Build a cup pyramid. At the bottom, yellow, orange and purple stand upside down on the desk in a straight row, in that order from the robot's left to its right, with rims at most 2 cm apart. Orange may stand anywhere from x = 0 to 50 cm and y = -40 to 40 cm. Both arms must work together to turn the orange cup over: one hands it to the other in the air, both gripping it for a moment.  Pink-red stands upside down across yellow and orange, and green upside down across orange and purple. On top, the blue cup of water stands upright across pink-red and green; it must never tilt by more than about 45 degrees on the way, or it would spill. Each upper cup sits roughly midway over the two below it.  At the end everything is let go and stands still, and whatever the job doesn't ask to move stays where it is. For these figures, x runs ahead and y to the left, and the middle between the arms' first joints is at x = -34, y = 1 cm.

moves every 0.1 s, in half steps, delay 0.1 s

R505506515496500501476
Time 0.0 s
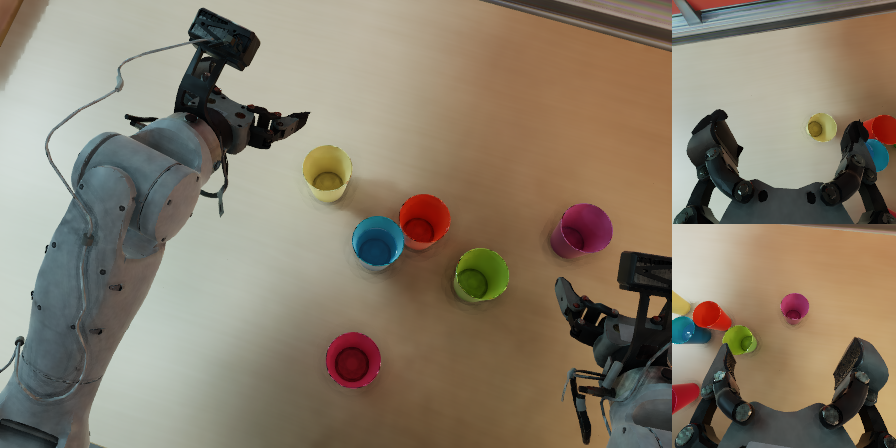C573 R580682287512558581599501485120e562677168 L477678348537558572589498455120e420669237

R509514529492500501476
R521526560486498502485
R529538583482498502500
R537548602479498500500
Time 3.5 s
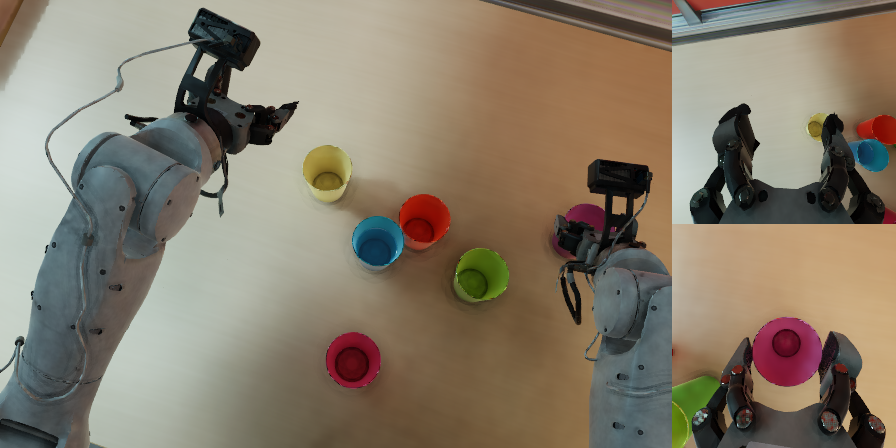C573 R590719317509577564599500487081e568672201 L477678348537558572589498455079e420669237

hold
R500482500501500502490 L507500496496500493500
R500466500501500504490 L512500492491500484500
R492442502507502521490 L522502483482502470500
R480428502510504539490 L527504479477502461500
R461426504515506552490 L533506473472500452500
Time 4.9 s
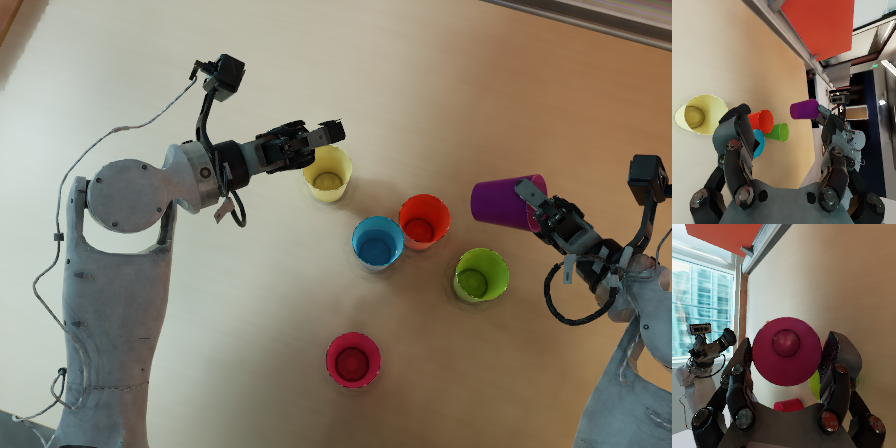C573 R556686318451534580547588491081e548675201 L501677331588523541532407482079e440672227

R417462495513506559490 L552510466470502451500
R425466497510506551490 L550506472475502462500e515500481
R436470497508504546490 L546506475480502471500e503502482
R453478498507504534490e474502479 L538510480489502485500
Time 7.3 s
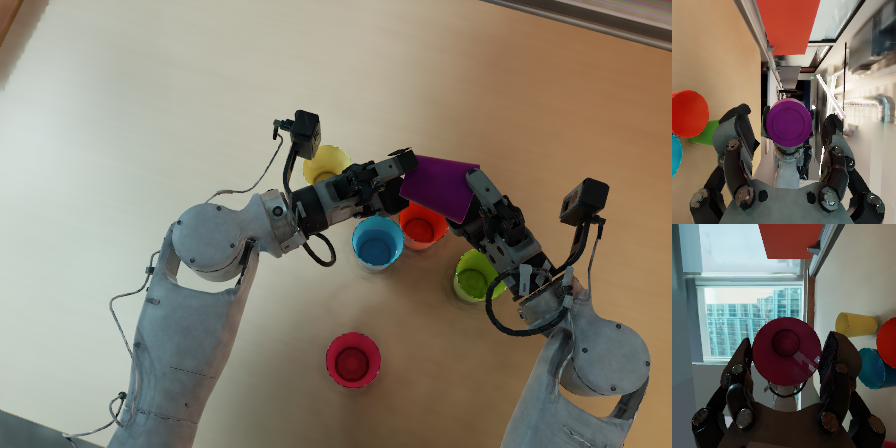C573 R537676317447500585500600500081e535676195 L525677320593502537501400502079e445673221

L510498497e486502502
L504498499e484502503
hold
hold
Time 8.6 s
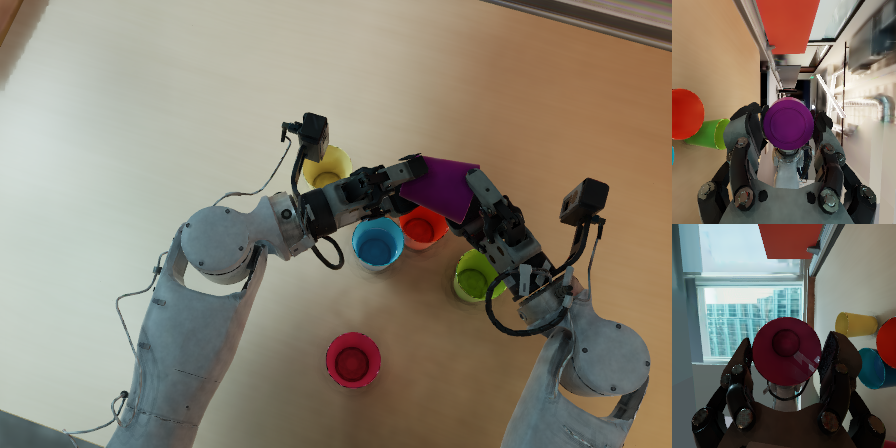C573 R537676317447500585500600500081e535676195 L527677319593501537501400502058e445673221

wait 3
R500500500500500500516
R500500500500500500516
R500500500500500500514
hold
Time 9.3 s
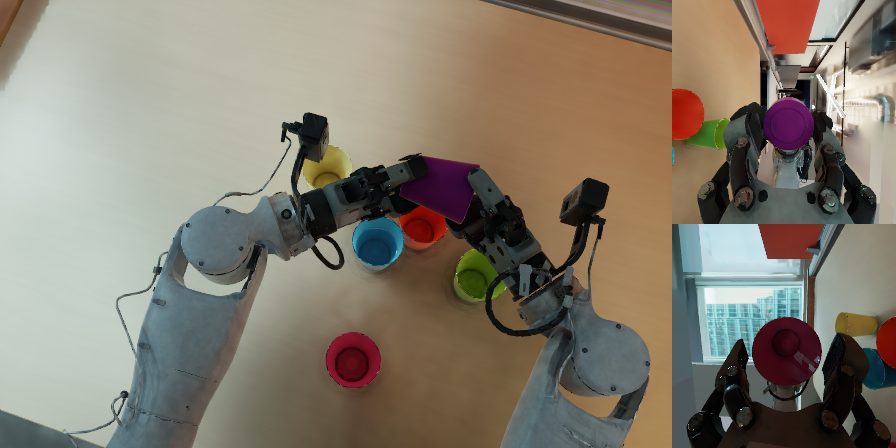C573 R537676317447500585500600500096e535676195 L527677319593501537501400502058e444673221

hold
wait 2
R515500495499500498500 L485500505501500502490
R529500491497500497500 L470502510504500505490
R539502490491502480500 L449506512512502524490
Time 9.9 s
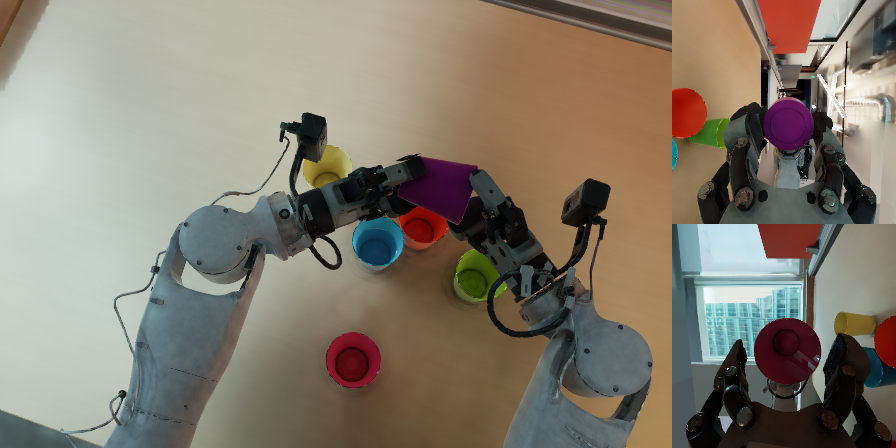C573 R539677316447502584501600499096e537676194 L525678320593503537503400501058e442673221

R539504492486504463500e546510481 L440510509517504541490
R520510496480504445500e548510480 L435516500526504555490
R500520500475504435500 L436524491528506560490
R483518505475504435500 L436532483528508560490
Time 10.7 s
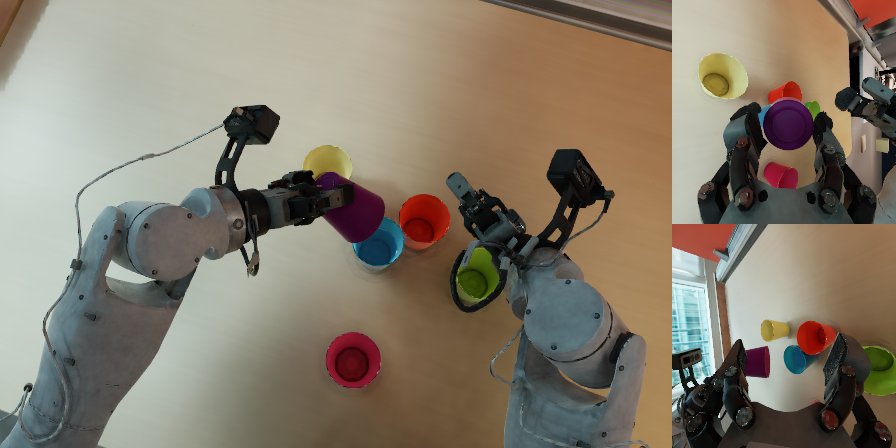C573 R540688317483563575571561465096e550676197 L496692317568560542573439469058e416672224

R465528515475502436500 L437542474525508559490
R467532515476502438500 L438548476525508559490
R469536516477502442500e459472563 L441552475523508558490
R475540512482500455500e438480541 L455556477517508545490
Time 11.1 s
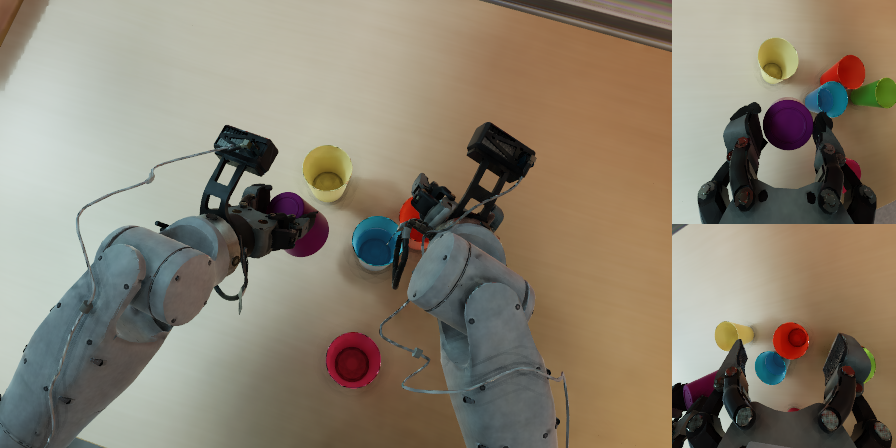C573 R536696320518576563588517455096e551672208 L482702314540575553589482459058e405668223

R473548507484500469500 L467556481513506534490
R487544504490502482500 L479550488507504521490
R492534502496500493500e463498497 L491544490503502510490
R499516503e470502491 L497524499
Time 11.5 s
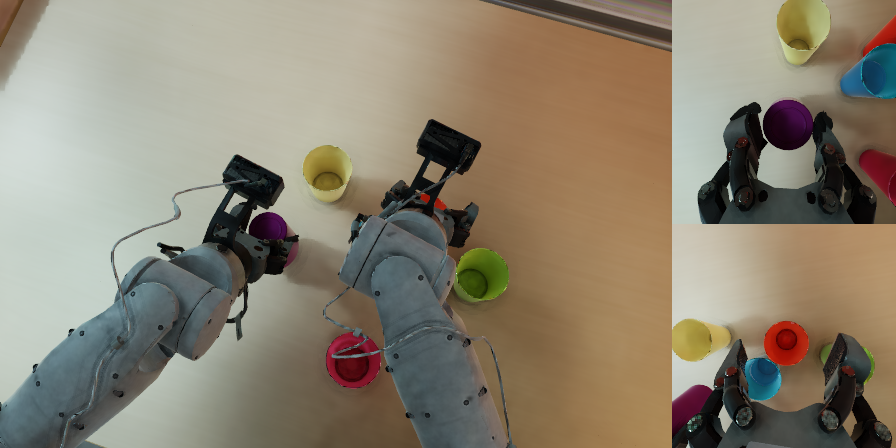C573 R533704321530576558589500455096e543669213 L477712312529577557590499456058e401667222

R497512497 L499510498
hold
hold
hold
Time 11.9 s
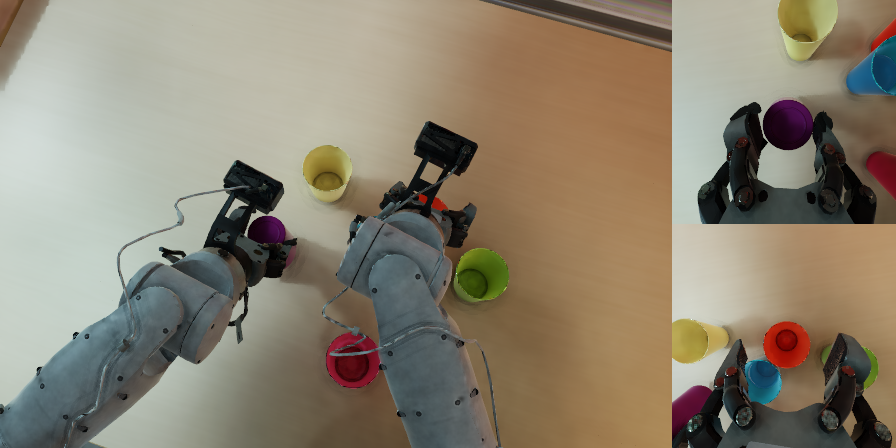C573 R532705321529577557589500454096e540670212 L477713311528577557590500455058e401667222

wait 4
R500510500 L500504500
R500520500 L500510500
R497542499 L499522498
R497554499e477504488 L499532496
R499556496e475502489 L500534494
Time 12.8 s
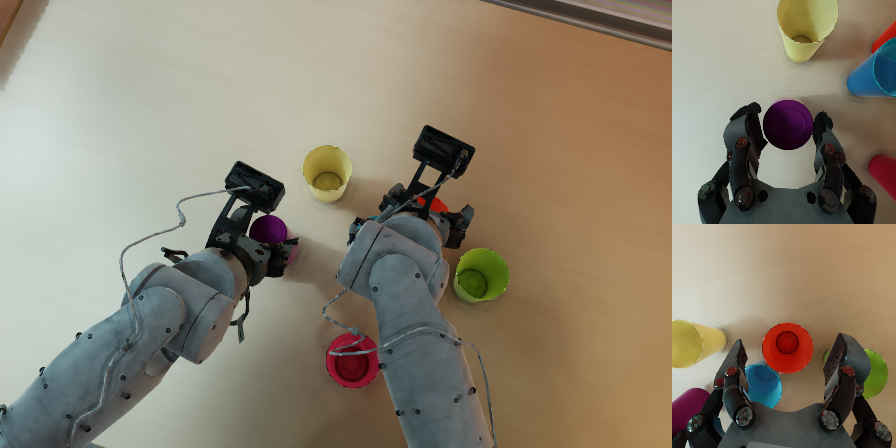C573 R532711321530576558589500454096e538670211 L477716312529577557590500455058e402667221

R498550494 L498530494
R499536496 L499520496
R499524498 L499516496
R500510500 L501510496
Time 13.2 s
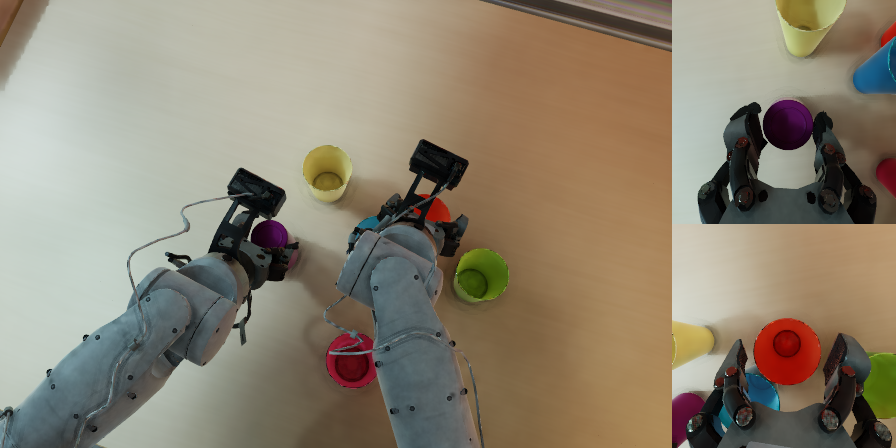C573 R532719321529576557589500454096e536670209 L477720312529577557590500456058e402668221

L501506496
L499504496
L499504498
hold
hold
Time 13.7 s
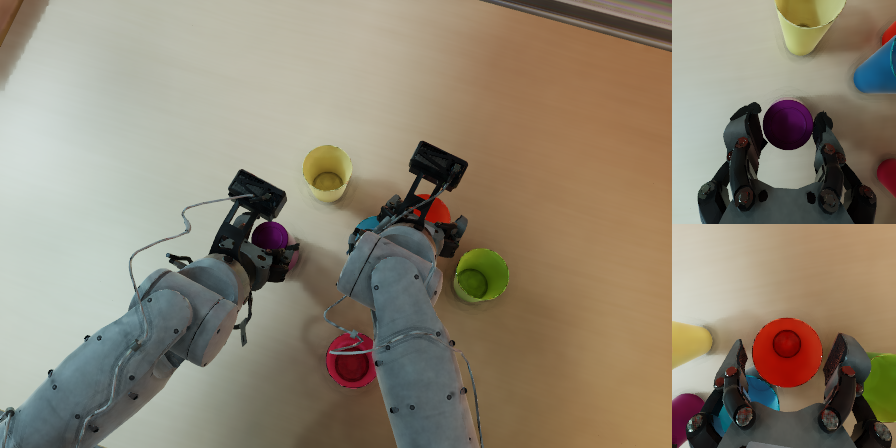C573 R532719321529577557589500454096e536670209 L477720311528577557590500456058e402668220

hold
hold
R500500500500500500460 L499500498498500501521
R500500500500500500460 L499500498498500501521
R500500500500500500460 L500500500500500500518
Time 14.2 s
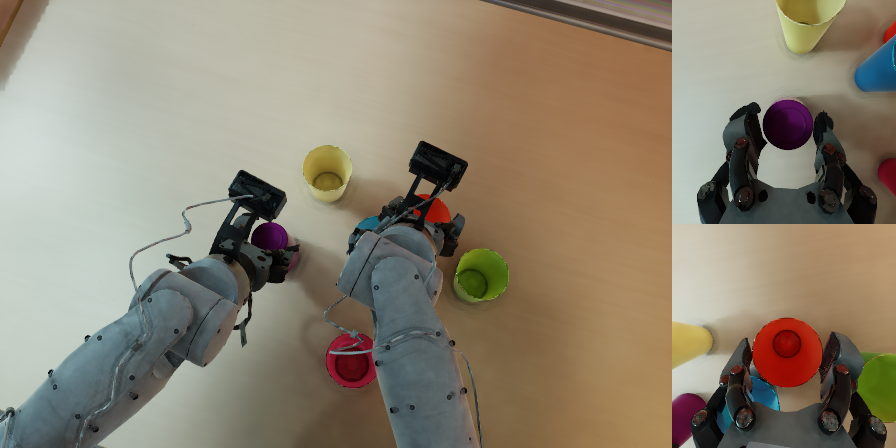C573 R532719321529577557589500454081e536670209 L477721311528578556590500455074e402668220

R500500500500500500460
R500500500500500500460
R500500500500500500460
hold
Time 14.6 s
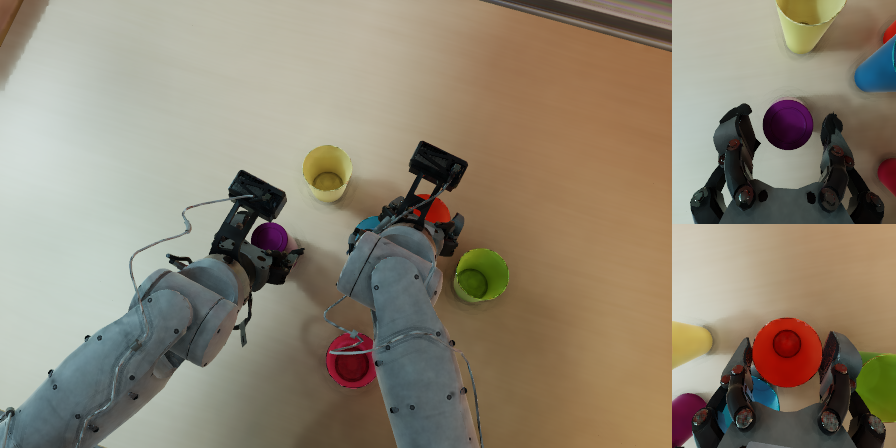C573 R532719321529577557589500454081e536670209 L477721311528577557590500455077e402668220

R500484500 L500482500
R500470500501500502490 L502464499499500496500
R504446501509500516490 L506438506493498479500
R510432499515498529490 L507426510487496464500
R530434490520498544490 L514428519482492449500
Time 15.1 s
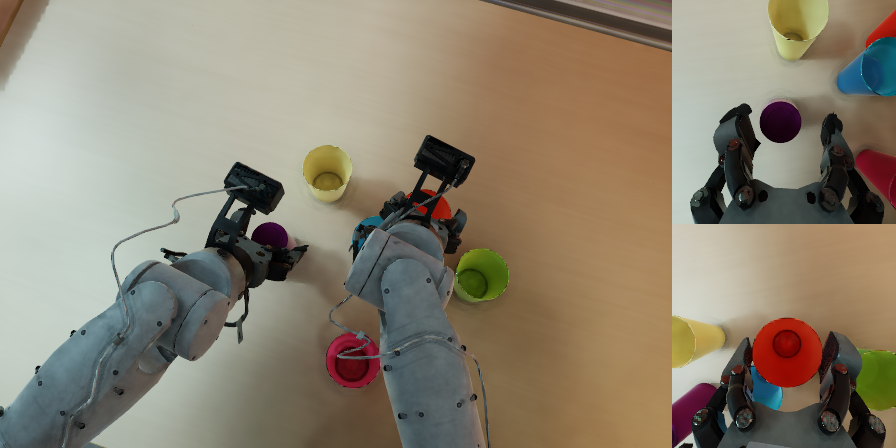C573 R532710321520577561589512456081e538672206 L479711311539576551588484456077e402668220

R541442485521496554490 L524436522477492440500
R555446482524498555490 L530444528474490439500
R557448482525498557490 L534448533474490439500
R549452482525498559490 L541446535475492436500
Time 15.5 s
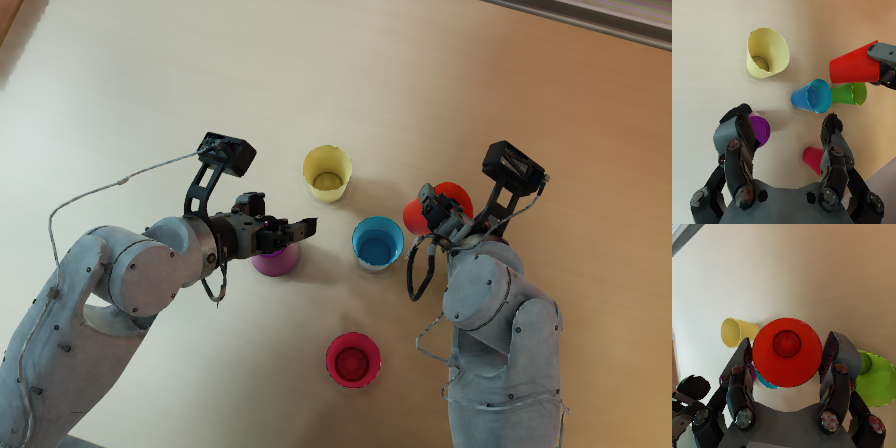C573 R539698318486566573577554466081e541676197 L488698314569560541573440467077e408670220

R541452485523500560490 L541450535474490437500
R520454489524498562490 L543452535474490439500
R506452494525496564490 L546450533474492439500
R492458496522496562490 L551452530474494439500
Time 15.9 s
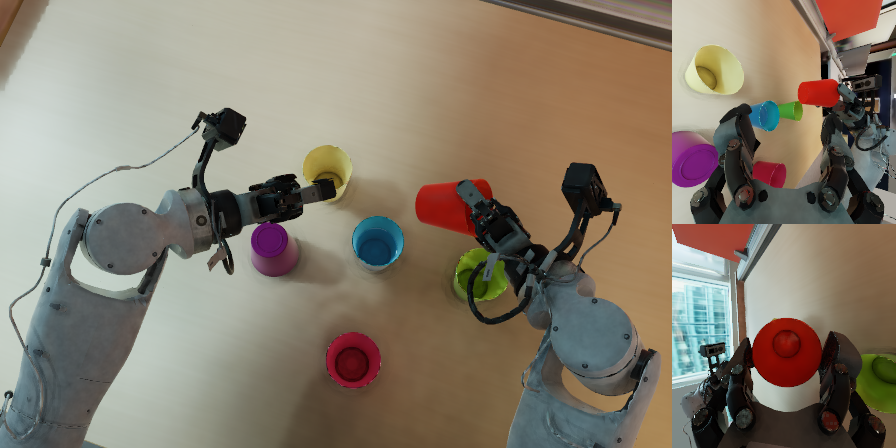C573 R542686316458538582545588482081e540677193 L498687320588531536538409485077e420673222

R485458500521496560490e490498501 L555454529475492441500
R478464503518496551490e496500499 L556466518479494454500
R480476504515498539490 L558472511484496463500
R480482504512498530490 L549484503491496478500
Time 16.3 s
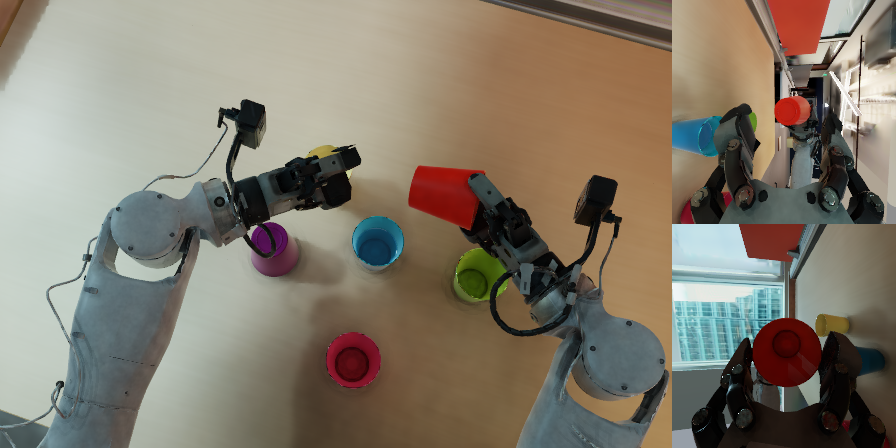C573 R539678316447508585510599497081e537676194 L510678323593504536505400500077e432674223

R482486504507498523490 L539494498495498491500
R490492503504498511490e508502498 L520498496
R496496501e513504496 L506500500
hold
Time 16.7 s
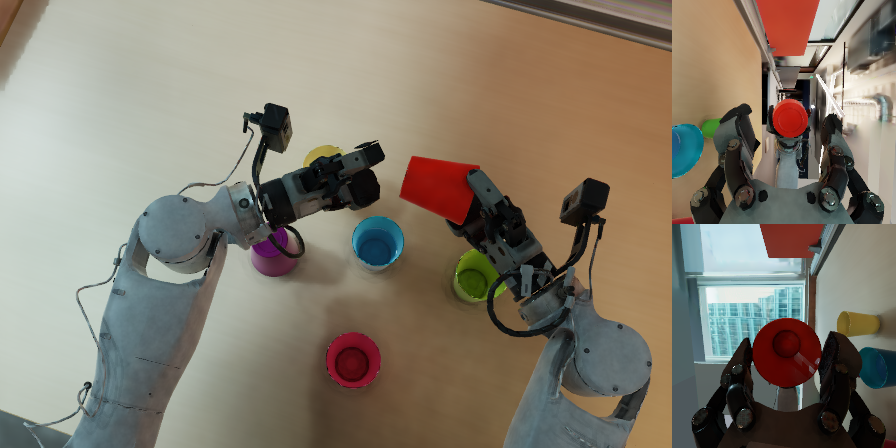C573 R537676317446499584499600500081e536676194 L515677323593501537500400502077e436673223

hold
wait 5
L508500498
L517498493
L533496485
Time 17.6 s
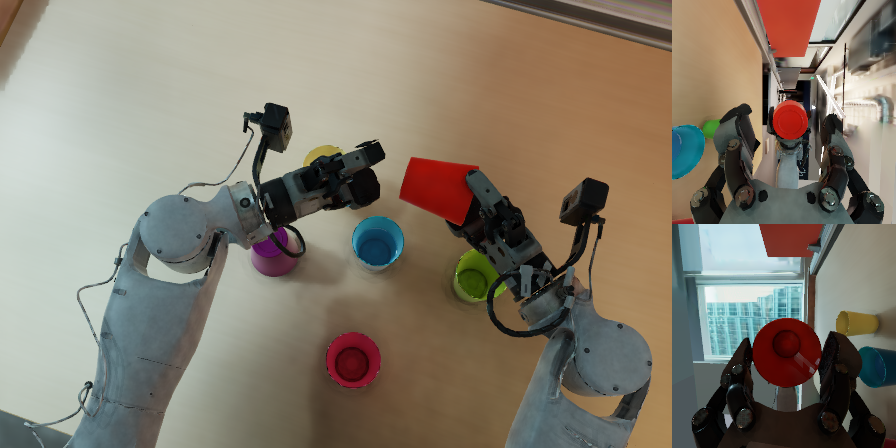C573 R537676316446500584500600500081e537676194 L516678323593502538501400502077e437673223

L546496481
L546498481
L541498483
L527500487
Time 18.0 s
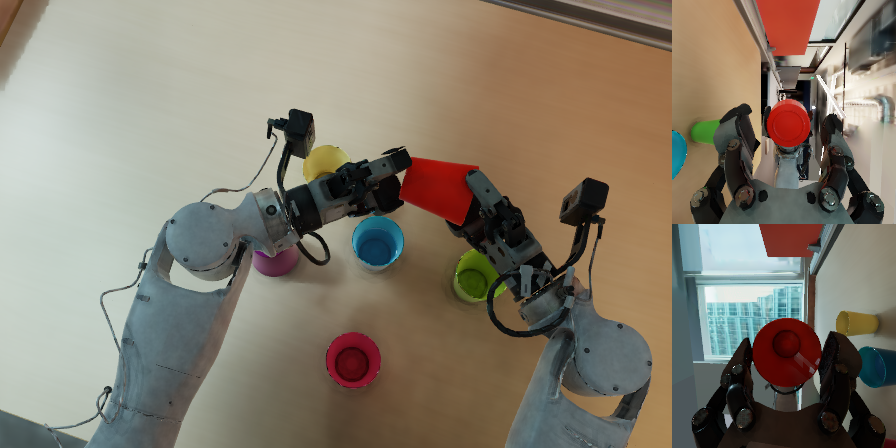C573 R537676316446500584500600500081e537676194 L524677320593501538501400501077e440673222

L520500489
L510502493
L504502494e492502501
L501504496e490502501
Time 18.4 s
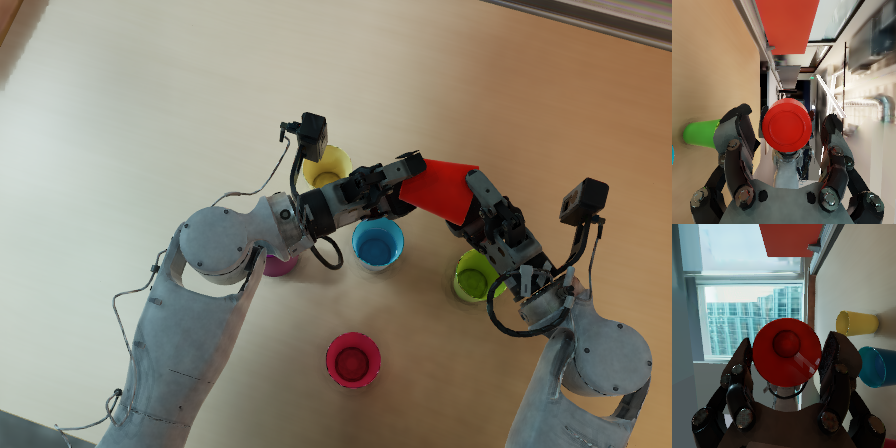C573 R537676316446500584500600500081e537676194 L527676319593501538500400502077e442673221

L499504496
hold
hold
hold
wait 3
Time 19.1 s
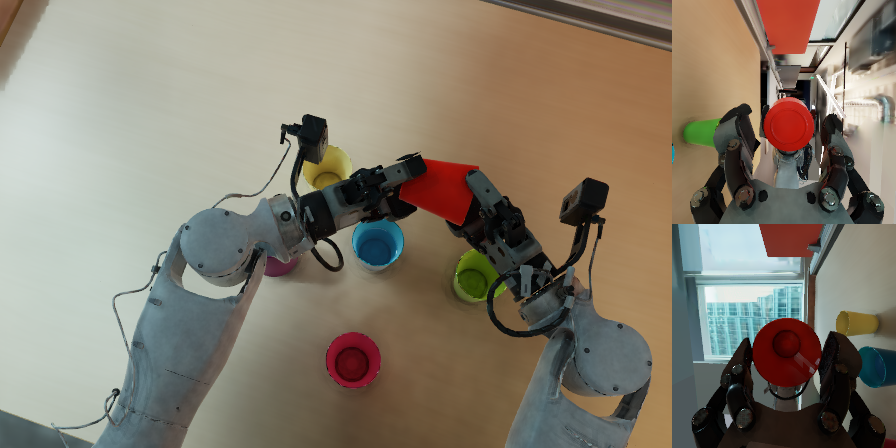C573 R537676316446500584500600500081e537676194 L527677319593501537501400502077e441673221

L500500500500500500460
L500500500500500500460
L500500500500500500460
L500500500500500500460
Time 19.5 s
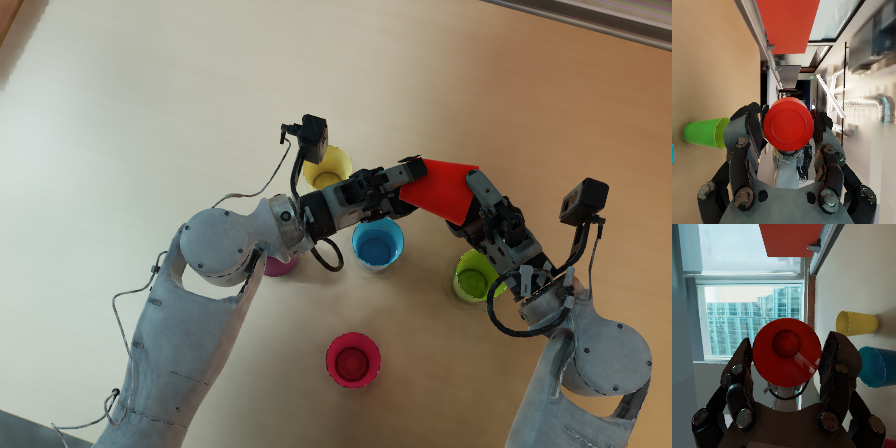C573 R537676316446500584500600500081e537676194 L527677319593501537501400502058e441673221

L500500500500500500460
L500500500500500500460
hold
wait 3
R500500500500500500516
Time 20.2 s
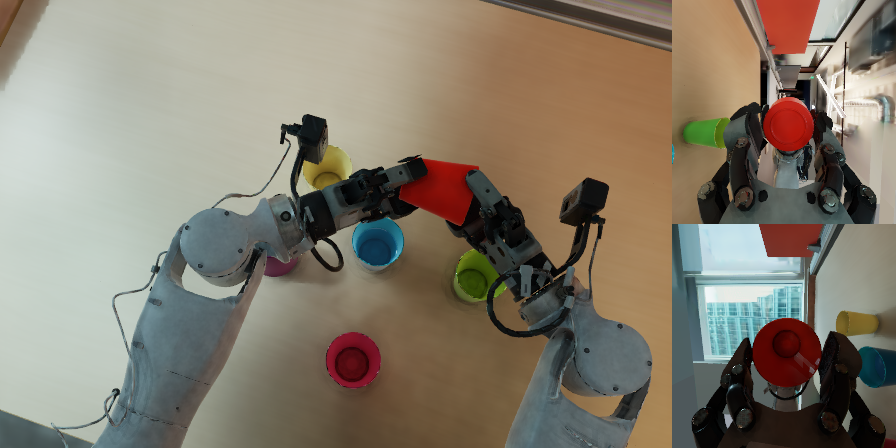C573 R537676316446500584500600500081e537676194 L527677319593501537501400502058e441673221

R500500500500500500516
R500500500500500500514
hold
hold
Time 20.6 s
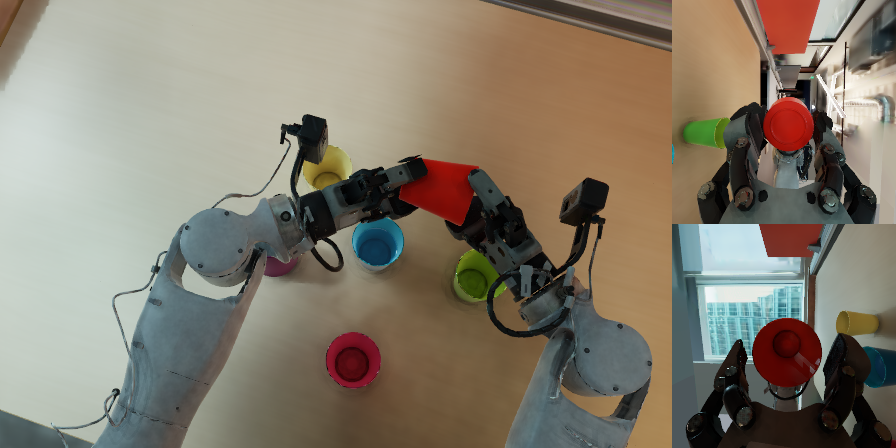C573 R537676316446500584500600500096e537676194 L527677319593501537501400502058e440673221

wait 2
R510500497 L483500505
R521502493499500498500 L466500511503500501490
R532502490498498486500 L435502521512506511490
R540502487497496476500 L415502523519512521490
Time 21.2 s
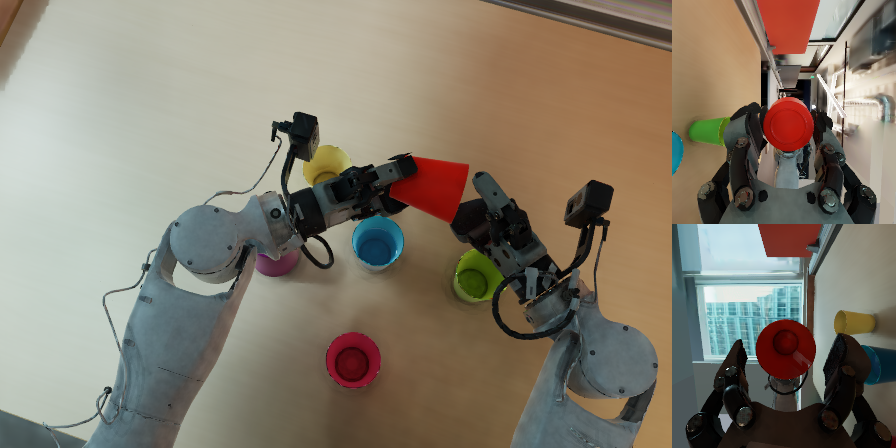C573 R540677315445503584503600499096e540677193 L521678319594503535504400499058e435673224

R536502487498494461500e560506489 L400500528529516531490
R529508485496492449500e563504486 L400498522537520537490
R520516483494490443500 L398500516540522540490
R513518483494488443500 L397502512538522540490
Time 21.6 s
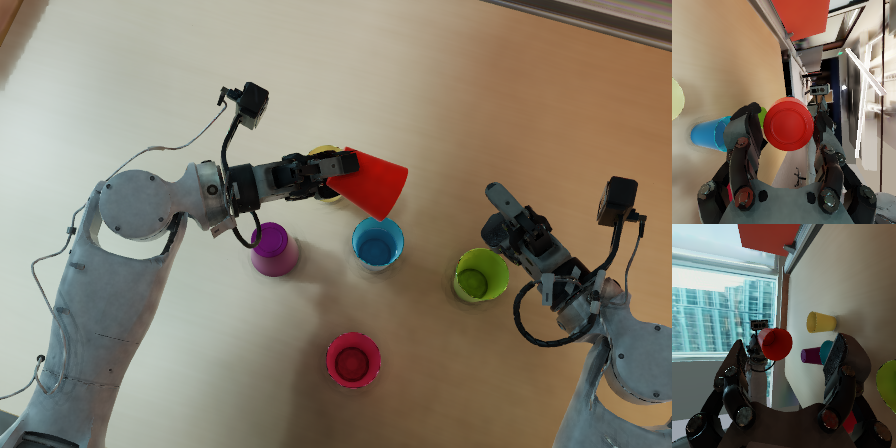C573 R546680312446524580536593496096e550677191 L501679323595519524525407475058e421671232

R508518480494488443500 L397504508538522540490
R507520481494490441500 L401504504539522542490
R504522480492488442500 L408504500541522544490
R502522479492488444500 L413504496543524543490
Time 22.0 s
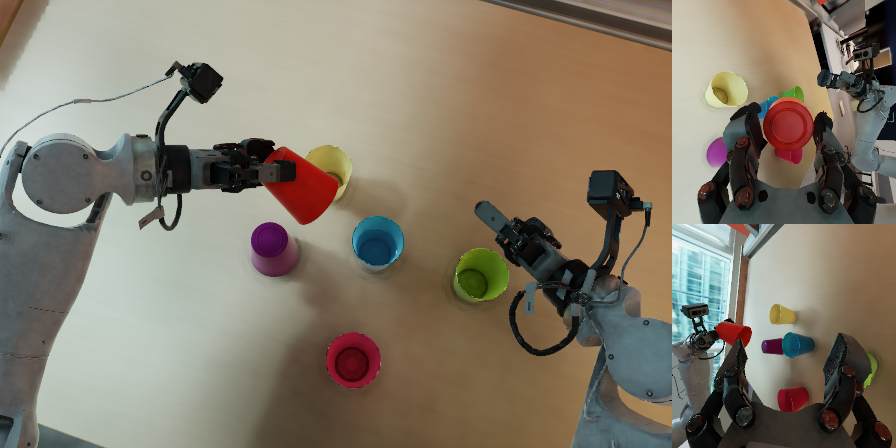C573 R548685308454547575567574495096e558677189 L483681323590539517542425449058e407665237

R505520482494488443500 L423508489542526547490e413450511
R502522480494488443500 L430514485543526549490e411444503
R504526480494488443500 L442528477544530551490
R502530480493488446500 L449542472543530549490
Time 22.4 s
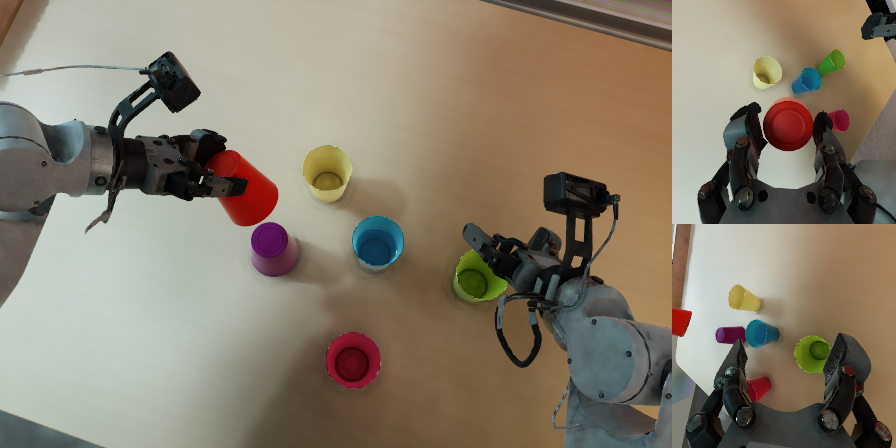C573 R549691304472566569591540497096e566676188 L467683322576562518550461422058e392657238

R501534483493490452500 L464570474536524541490
R500534485495490458500e535488504 L473596475529520533490
R499538490496492468500e529490499 L489606478517514520490
R502538493498494475500 L497602484507508510490e504510480
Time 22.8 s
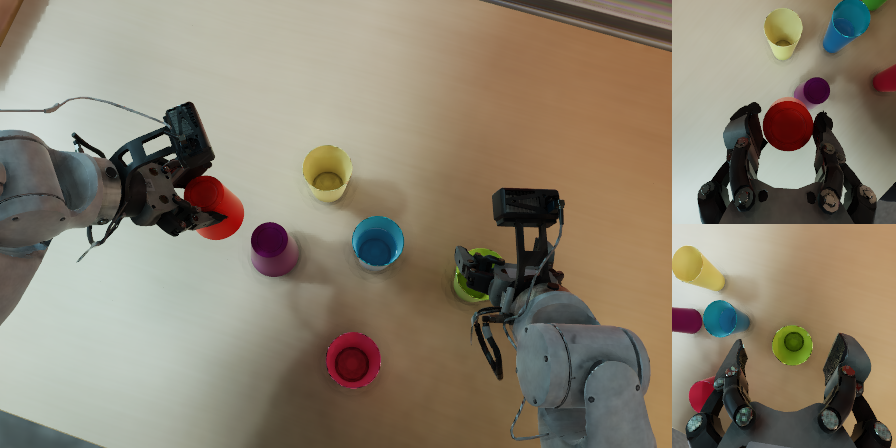C573 R550699301493576565600506503096e572674187 L459700318559577525541498409058e387656232

R501534496498498488500 L499582490e502504493
R501530496 L496564493
R501518497 L497532499
R499508498 L501512497
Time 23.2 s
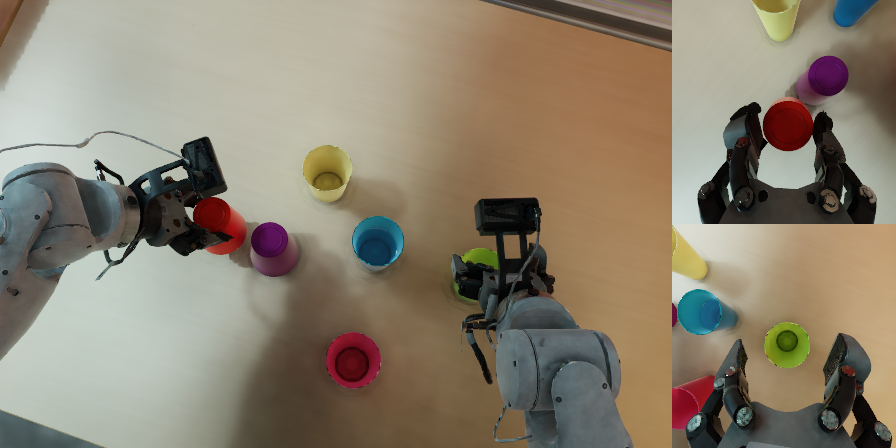C573 R550705300497576564600501504096e573674187 L458713317558578525540499408058e388657230

hold
hold
R500510500 L501506502
R498520501 L501512502
R497542499 L500522500
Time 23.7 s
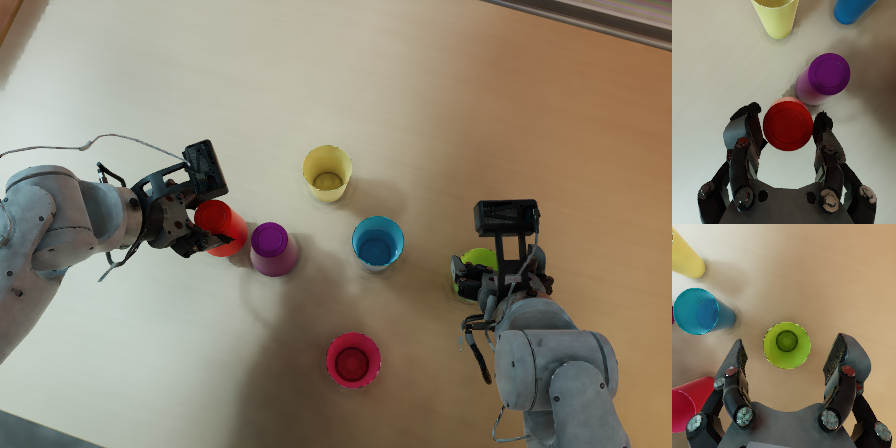C573 R550707300497576565600501504096e573674186 L458714317558578525540500408058e389657230

R497556499 L502526499e494492506
R499556496 L502526499e490490509
R499548496 L496524501
R499532498 L497516503
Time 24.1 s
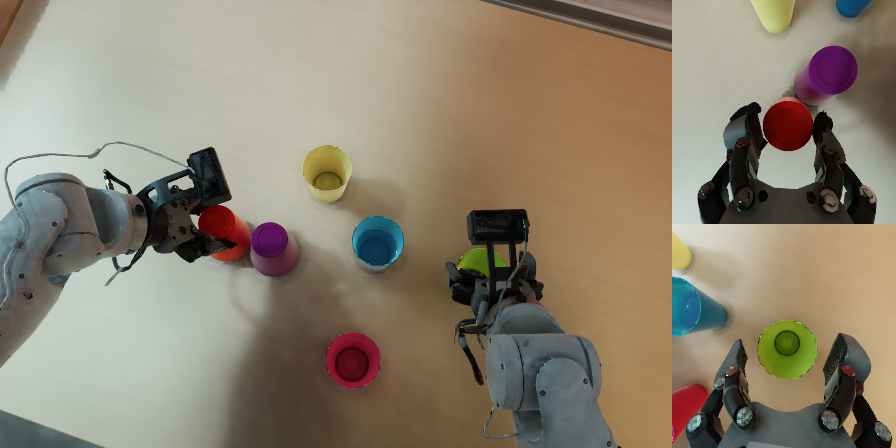C573 R550716300497576565600501504096e572674185 L459719316558577525540499408058e388657231

R499524498 L499510503
R498510501 L501504504
R497504499 Le494492506
Le492492507
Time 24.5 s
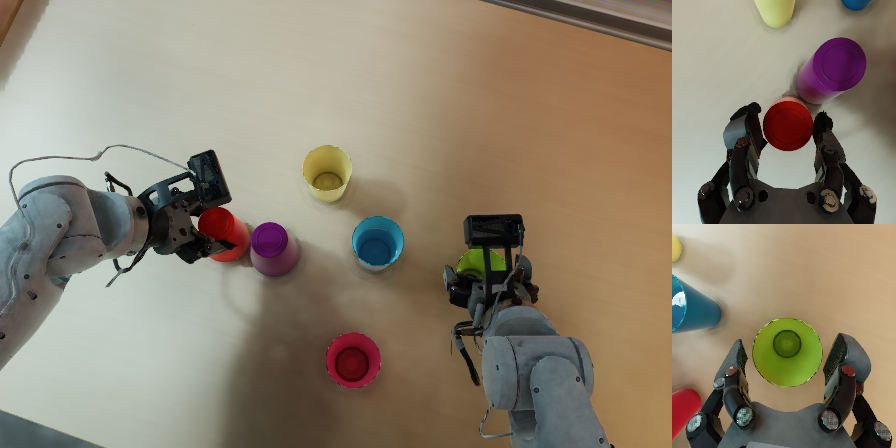C573 R550719300497576564600501504096e571675184 L459721316558577525540499408058e388657231

hold
hold
hold
R500500500499500498460 L501500502500500500521
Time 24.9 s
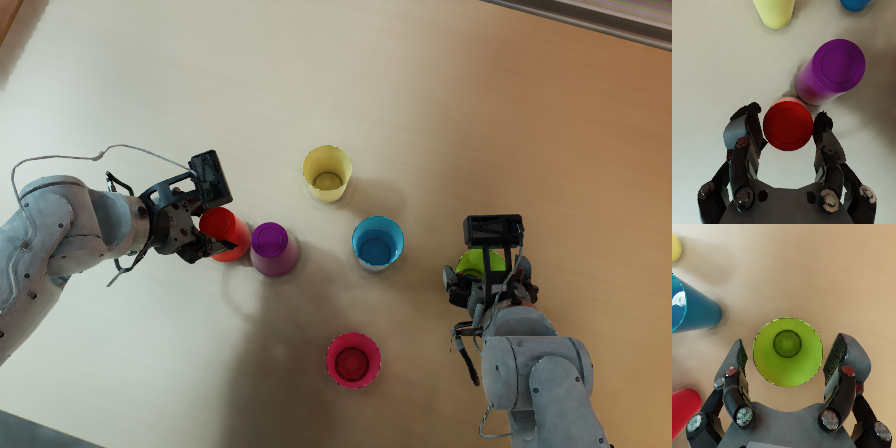C573 R550719300497576564600501504096e571675184 L459721317558577525540499408058e388656232

R500500500499500498460 L500500500500500500521
R500500500500500500460 L500500500500500500518
R500500500500500500460
R501498502500500500460
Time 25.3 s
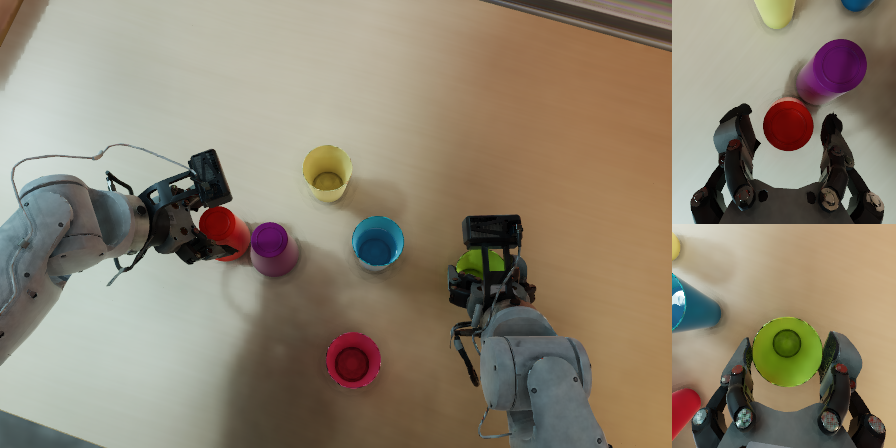C573 R550719300497577564600500504081e571675184 L459721317558578525540499408077e388656232

R501498502500500500460
hold
R500488500 L500482500
R500474500 L500464500497498497500
R499452504504502513490 L507442502487492485500
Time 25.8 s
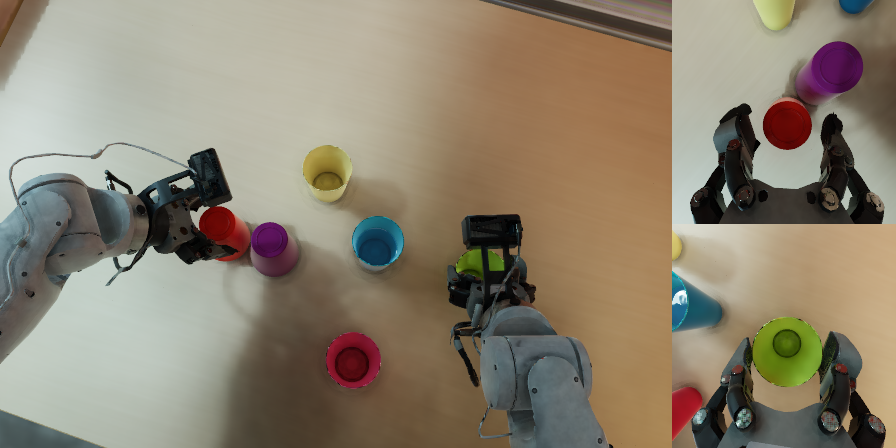C573 R549718300497577564600500504081e571675184 L459717317559577524540498409077e387656232

R500440506505504523490 L513434502477484474500
R501438510506508538490 L529434512469478464500
R494442513506510551490 L543440516463474457500e514504519
R493446517508512556490 L554448518459474456500
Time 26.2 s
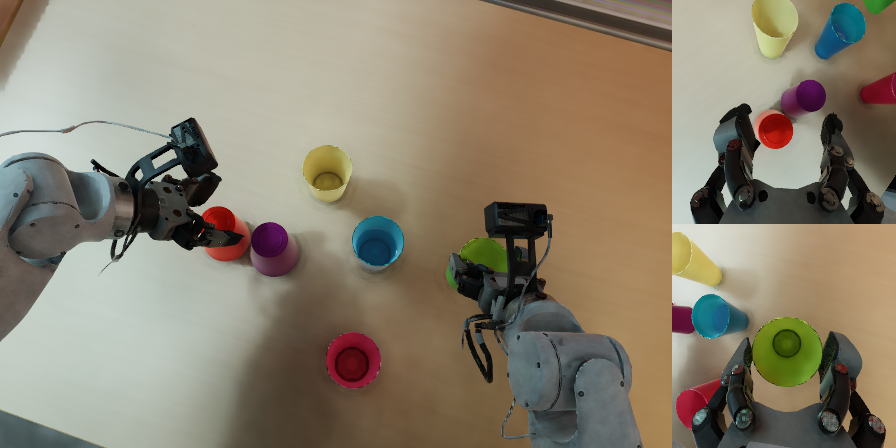C573 R548705302479571567596527501081e570675184 L465704317574564518549466420077e388656234

R490450520508512558490 L560454517459474456500
R488456523508512558490 L570456515461474456500
R488458523508514558490 L570458515461474456500
R486460523506514559490 L572456515461476456500
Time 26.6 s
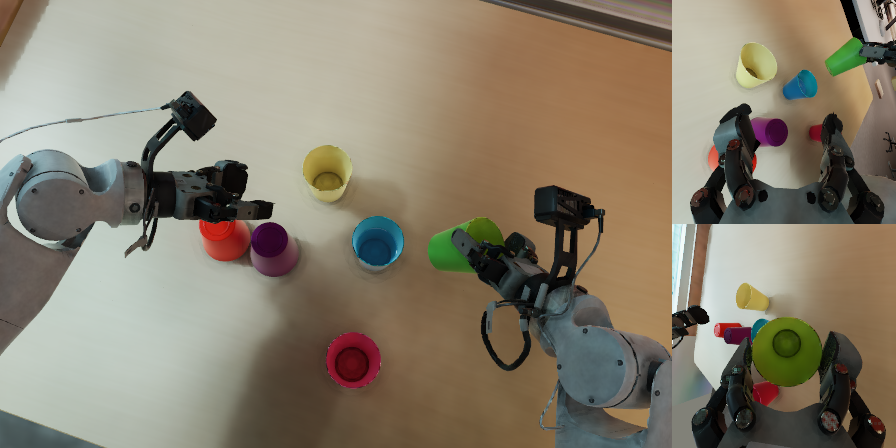C573 R544694306458553573576565497081e563677185 L479695320589543517545430444077e395660236

R485460524506512559490 L573456517461476456500
R485460526506512559490 L574456516460474454500
R485460526506512559490 L574456516460474454500
R485462526508512558490 L577460511461476458500
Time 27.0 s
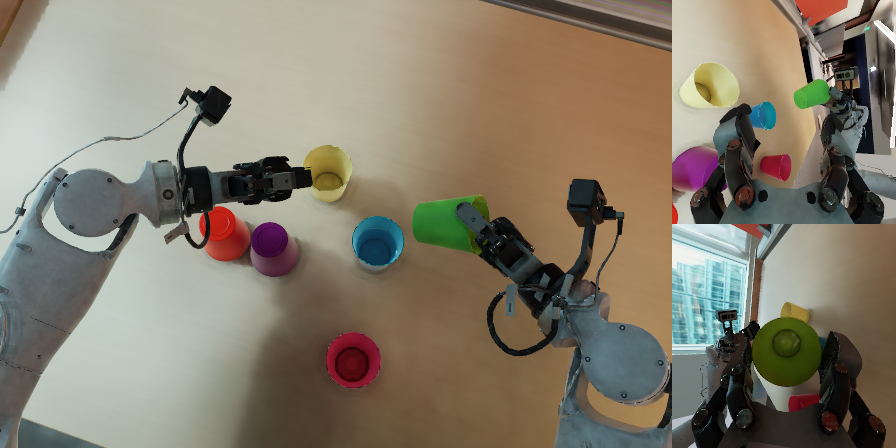C573 R541686310446532578547588496081e555678187 L492686323595522524528408471077e405665234

R486462523507512554490 L580462506464478459500
R489470518504510547490 L577468498472482465500
R490476516504508539490 L572474496477486474500
R494484513503506528490 L556486492487492485500
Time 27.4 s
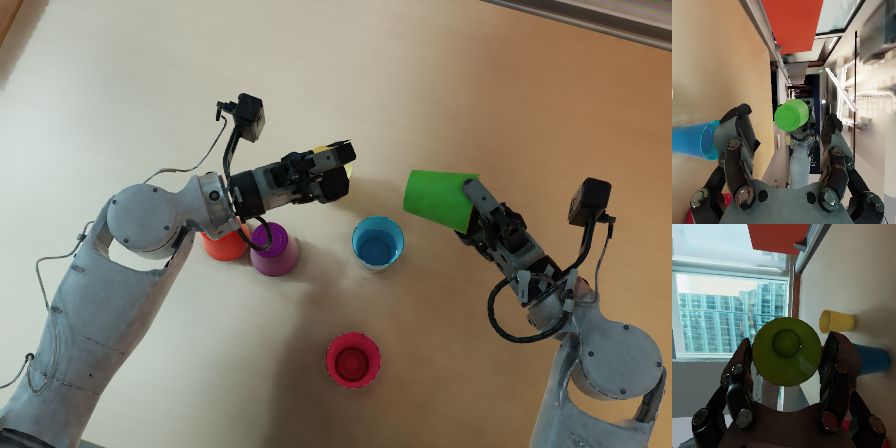C573 R538677315445506583509600499081e545678190 L509679324593503536504400499077e418671230

R495488510502504520490 L544490488493496492500e539510485
R500494506501502510490 L523498493e524506488
L509496495
L498500501
